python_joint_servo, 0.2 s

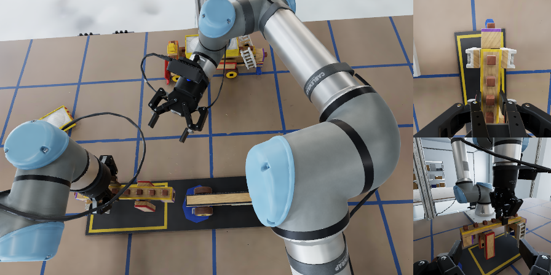R joints 107 -35 44 -27 -45 193, 471 103 202, -85 49 -20, 50 87 1, 88. L joints -90 -75 -130 -65 90 -88, 343 238 153, -2 0 -100, 100 -5 -2, 31. Camera 197 -27 807, 40 4 -92, -3 -100 -6
right.servo_j([1.864, -0.610, 0.770, -0.477, -0.788, 3.366])
right.gripper.move(0.088)
left.servo_j([-1.577, -1.311, -2.271, -1.138, 1.573, -1.534])
left.gripper.move(0.031)

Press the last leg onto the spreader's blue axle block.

right.gripper.move(0.087)
left.servo_j([-1.563, -1.303, -2.300, -1.138, 1.575, -1.574])
left.gripper.move(0.000)
